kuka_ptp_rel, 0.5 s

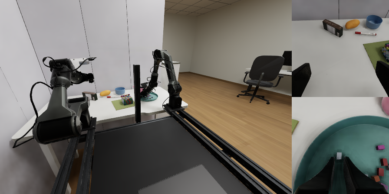R joints 22 114 -29 2 -36 -3, 341 -169 18, 64 25 -73, 37 -93 0, 14. L joints 2 3 -29 -5 63 3, 111 288 272, 86 -9 -51, -7 -100 5, 100. Camera -613 165 442, 85 -34 -39, -37 -93 0

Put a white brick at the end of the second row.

R: PTP_REL {A1 -0.26, A2 0.64, A3 0.02, A4 -0.54, A5 -0.96, A6 -0.01}
